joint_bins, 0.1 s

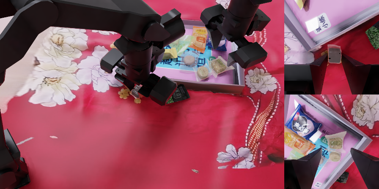R joints -23 124 103 -71 0 82, 371 -140 59, -3 -2 -100, -84 -54 4, 62. L joints 11 113 77 -56 0 -17, 252 70 15, -3 3 -100, -45 -90 -2, 28. Camera -50 10 549, 48 7 -87, 15 -99 0

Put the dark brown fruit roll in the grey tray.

128 128 129 127 128 128 184 128 128 128 128 128 128 70
